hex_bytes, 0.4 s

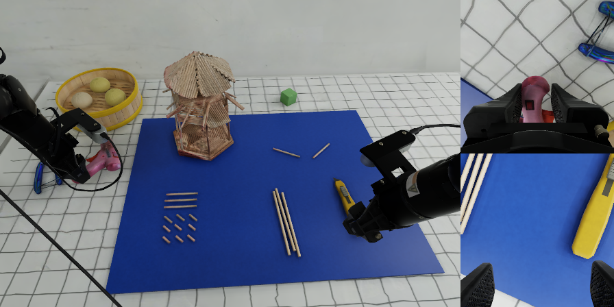R 220 418 230, -15 95 27, 88 0 48, 59. L -324 480 372, 12 99 11, -75 2 66, 31. Camera 535, 0 75 66, 100 0 0

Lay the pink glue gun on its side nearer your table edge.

80080080080080080065D8A77537F5800800800FFF
